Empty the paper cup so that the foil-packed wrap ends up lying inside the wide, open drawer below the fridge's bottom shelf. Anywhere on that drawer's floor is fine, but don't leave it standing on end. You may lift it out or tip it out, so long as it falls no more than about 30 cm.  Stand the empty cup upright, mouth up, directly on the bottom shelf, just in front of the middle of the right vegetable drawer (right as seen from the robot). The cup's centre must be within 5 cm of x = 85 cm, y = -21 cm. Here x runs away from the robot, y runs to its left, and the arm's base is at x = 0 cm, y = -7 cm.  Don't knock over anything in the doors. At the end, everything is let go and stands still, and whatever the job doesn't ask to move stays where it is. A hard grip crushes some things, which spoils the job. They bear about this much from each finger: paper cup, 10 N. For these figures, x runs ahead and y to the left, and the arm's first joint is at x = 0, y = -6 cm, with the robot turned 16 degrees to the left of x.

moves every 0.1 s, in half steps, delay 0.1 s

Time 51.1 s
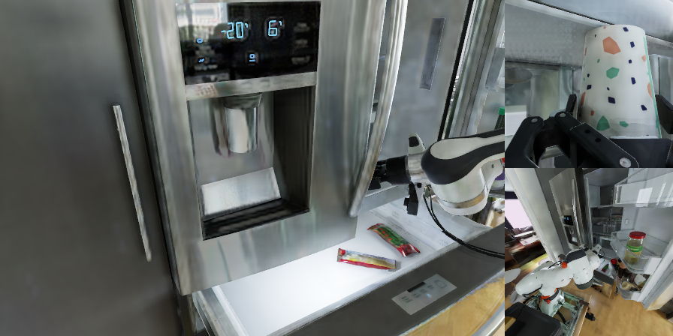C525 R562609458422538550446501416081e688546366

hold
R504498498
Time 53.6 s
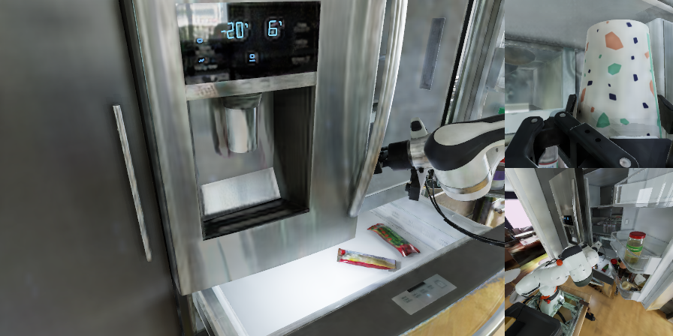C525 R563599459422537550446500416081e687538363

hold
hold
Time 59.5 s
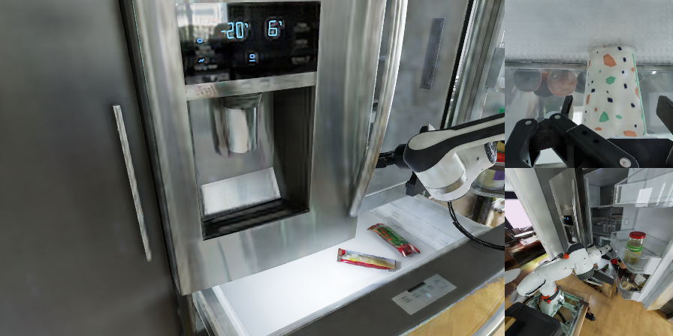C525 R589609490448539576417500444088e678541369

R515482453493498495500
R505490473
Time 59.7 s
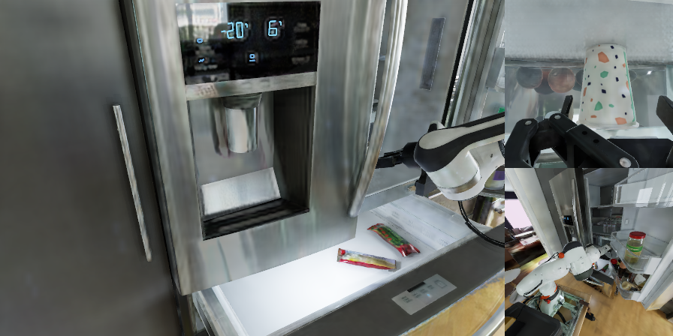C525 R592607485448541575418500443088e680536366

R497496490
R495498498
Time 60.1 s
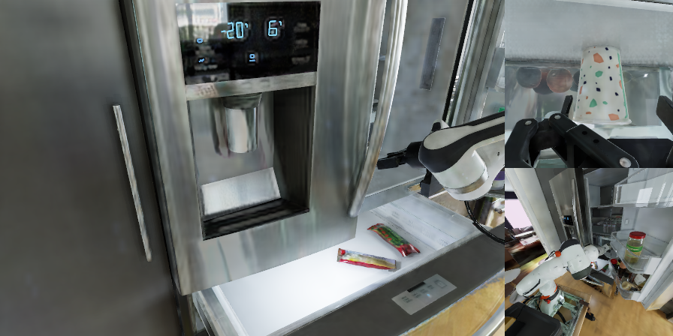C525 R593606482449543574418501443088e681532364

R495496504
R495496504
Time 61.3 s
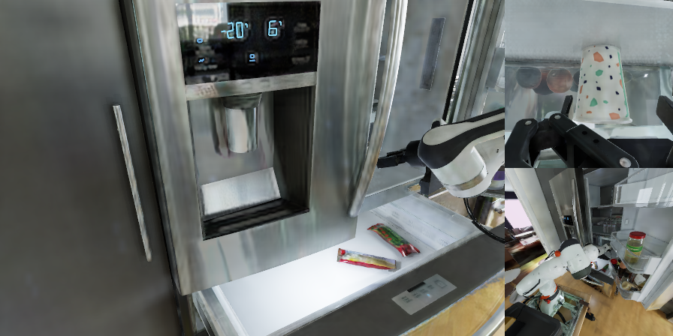C525 R592606482449543574418500443088e680532364

hold
hold
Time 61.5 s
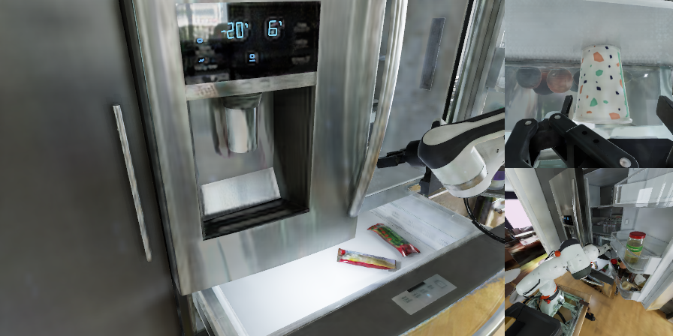C525 R592606482449543574418500443088e680532364

hold
hold
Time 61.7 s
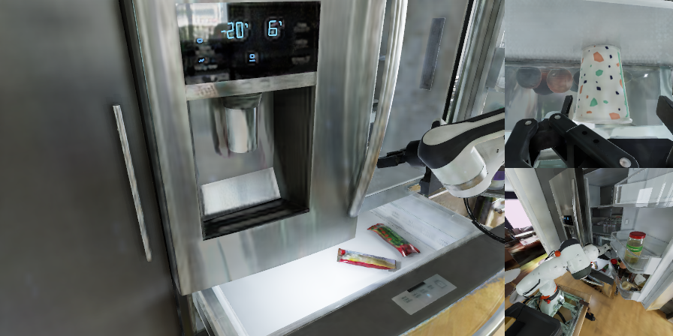C525 R592606482449543574418500443088e680532364

hold
hold
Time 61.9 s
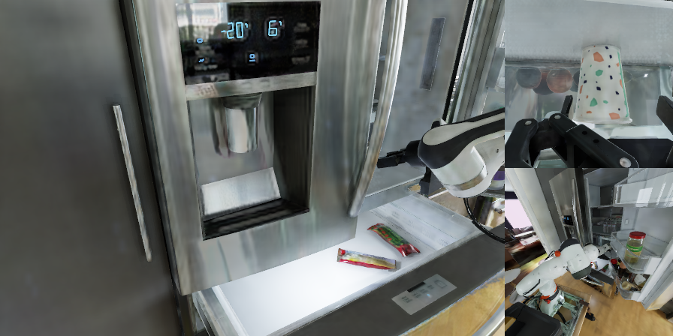C525 R592606482449543574418500443088e680532364

hold
hold
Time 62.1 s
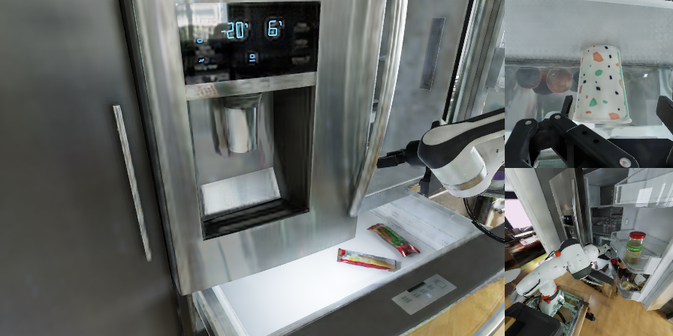C525 R592606482448543574418500443088e680532364

hold
hold
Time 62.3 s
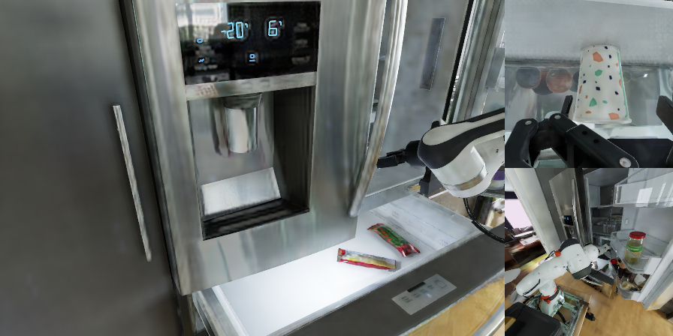C525 R592606482448543574418500443088e680532364

done
